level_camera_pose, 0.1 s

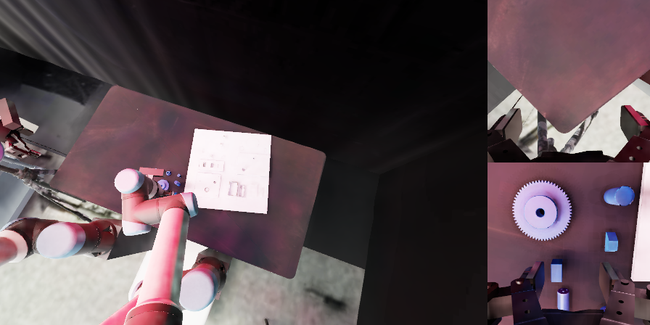R -346 913 139, 0 100 -1, 100 0 -9, 48. L -723 679 281, 0 100 0, 51 0 -86, 85. Camera 976, 0 95 30, 100 0 0
R413728285500600499600500491048 L319670320500600500551500414085

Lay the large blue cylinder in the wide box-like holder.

R422728270499600500600500491049
